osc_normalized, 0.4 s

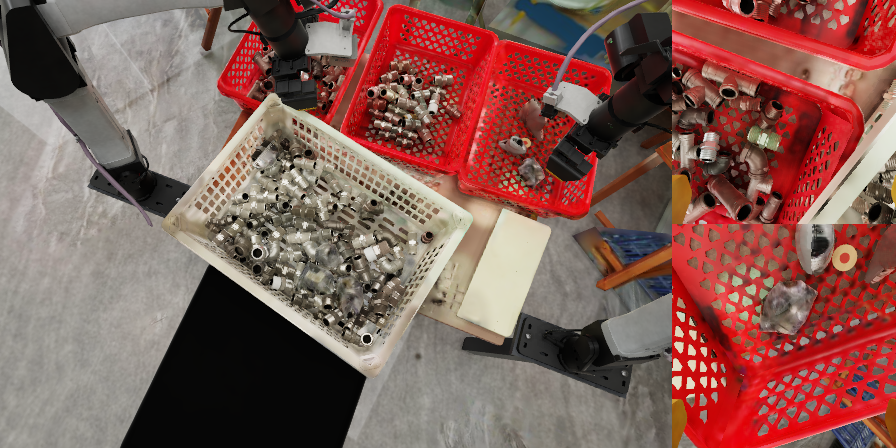R 318 -298 149, 4 1 -100, 94 -33 3, 93. L 267 174 181, 18 -24 -95, -93 -36 -9, 93. Camera -127 -21 769, 26 9 -96, 36 -93 1

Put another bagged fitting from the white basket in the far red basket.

[0.002, -0.005, 0.006, 0.004, -0.003, 0.000, -1.00, -0.001, 0.001, -0.002, 0.000, 0.000, 0.000, -1.00]
